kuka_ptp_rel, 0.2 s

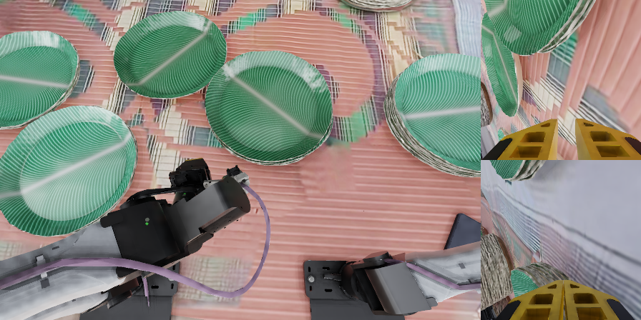R joints -69 144 124 -43 -47 33, 314 -721 79, 79 -4 -61, -61 -1 -79, 0. L joints -61 64 29 -29 -43 29, 208 89 90, 76 5 -65, -64 -15 -75, 12. Camera 57 -7 557, 35 2 -94, 1 -100 -2

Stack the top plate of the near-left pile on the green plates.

R: PTP_REL {A1 0.41, A2 1.40, A3 -1.51, A4 3.30, A5 -0.07, A6 0.63}
L: PTP_REL {A1 0.62, A2 5.83, A3 4.55, A4 -11.13, A5 -1.77, A6 -15.46}
